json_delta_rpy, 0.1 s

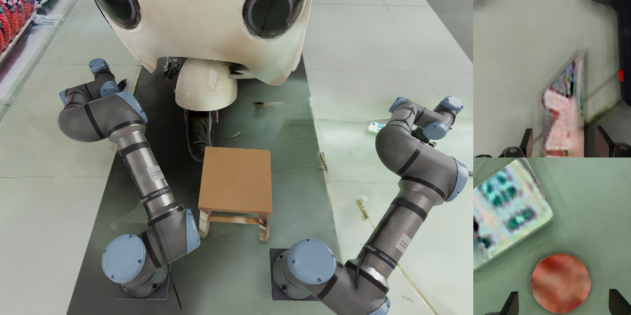R 597 -897 45, 0 0 -100, -77 -63 0, 87. L 802 560 28, 0 0 -100, 78 -63 0, 63. Camera -155 -35 1100, 54 -1 -84, 1 -100 2

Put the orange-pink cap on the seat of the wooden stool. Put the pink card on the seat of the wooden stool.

{"right": {"position": {"x": 0.3, "y": -0.1, "z": 0.4}}, "left": {"position": {"x": -0.3, "y": -0.1, "z": -0.3}}}
